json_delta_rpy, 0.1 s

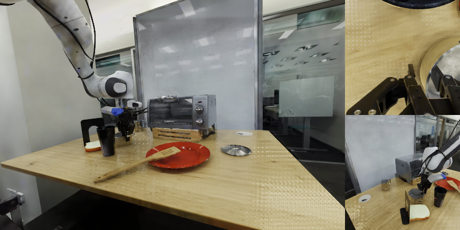R 617 106 43, -1 10 -99, 17 98 10, 30. Camera 86 -478 250, 87 47 -13, 47 -88 -7

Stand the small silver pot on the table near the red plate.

{"arm": {"position": {"x": -0.5, "y": -0.1, "z": 0.2}, "rotation": {"roll": 0.2, "pitch": 0.0, "yaw": 0.0}, "grip": 0.31}}
